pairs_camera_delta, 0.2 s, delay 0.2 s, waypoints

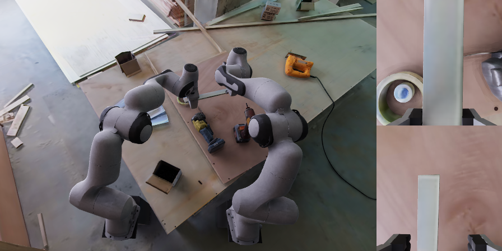R 228 -233 1253, -9 49 87, 30 85 -44, 53. L 7 -166 1287, -2 46 89, 28 86 -43, 32. Camera 1224, 2 -45 -89

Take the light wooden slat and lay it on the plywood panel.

R: position x=-11 y=-10 z=+9 rotation rx=+1.7 ry=+3.2 rz=-0.9 grip=+5 | L: position x=+0 y=+0 z=+0 rotation rx=+0.0 ry=-0.1 rz=-0.2 grip=-32
